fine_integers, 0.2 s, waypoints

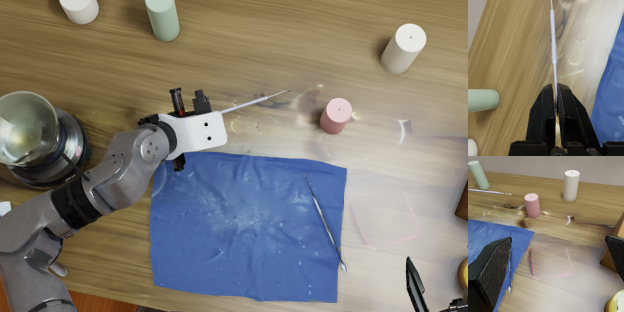R 229 -275 181, 88 38 -29, 38 -92 -6, 82. L 376 87 109, 59 -35 -73, -80 -40 -45, 2. Camera 117 -16 973, 24 5 -97, 21 -98 0
22860,-27534,18088,-22891,-4059,-16694,8220,37619,8744,10861,-23096,16825,-11299,236

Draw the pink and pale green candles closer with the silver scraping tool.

22866,-27520,18116,-22881,-4076,-16705,8220,37503,10338,11246,-23421,16260,-11133,0
